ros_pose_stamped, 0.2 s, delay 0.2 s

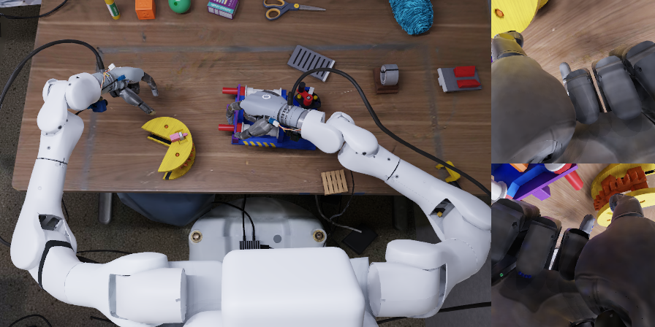R 429 72 154, -19 48 -86, -93 -36 0, 29, tips -57 -149 229, -55 -185 229, -25 -142 130, -7 -151 124, 12 -154 121. L 519 301 123, -33 -29 -90, 93 5 -36, 58, tips -59 133 229, -61 203 228, -20 146 129, -1 148 123, 18 153 118. Camera -14 54 1279, 29 -1 -96, -2 -100 0
right_pose: {position: {x: 0.4286, y: 0.0717, z: 0.1540}, orientation: {x: -0.794, y: 0.547, z: 0.220, w: 0.150}}
right_gripper: {position: 0.0291}
right_thumb: {thumb_x: -0.0572, thumb_y: -0.1488, thumb_z: 0.2295}
right_index: {index_x: -0.0552, index_y: -0.1851, index_z: 0.2292}
right_middle: {middle_x: -0.0253, middle_y: -0.1419, middle_z: 0.1305}
right_ring: {ring_x: -0.0070, ring_y: -0.1505, ring_z: 0.1236}
right_little: {little_x: 0.0122, little_y: -0.1545, little_z: 0.1209}
left_pose: {position: {x: 0.5190, y: 0.3009, z: 0.1226}, orientation: {x: -0.652, y: -0.723, z: 0.225, w: 0.026}}
left_gripper: {position: 0.0577}
left_thumb: {thumb_x: -0.0588, thumb_y: 0.1328, thumb_z: 0.2288}
left_index: {index_x: -0.0607, index_y: 0.2026, index_z: 0.2284}
left_middle: {middle_x: -0.0204, middle_y: 0.1456, middle_z: 0.1291}
left_ring: {ring_x: -0.0010, ring_y: 0.1485, ring_z: 0.1233}
left_little: {little_x: 0.0181, little_y: 0.1532, little_z: 0.1184}

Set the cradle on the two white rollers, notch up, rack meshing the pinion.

right_pose: {position: {x: 0.4285, y: 0.0716, z: 0.1537}, orientation: {x: -0.794, y: 0.547, z: 0.220, w: 0.150}}
right_gripper: {position: 0.0317}
right_thumb: {thumb_x: -0.0568, thumb_y: -0.1496, thumb_z: 0.2292}
right_index: {index_x: -0.0551, index_y: -0.1847, index_z: 0.2291}
left_pose: {position: {x: 0.5088, y: 0.3222, z: 0.1056}, orientation: {x: -0.544, y: -0.772, z: 0.326, w: 0.031}}
left_gripper: {position: 0.0567}
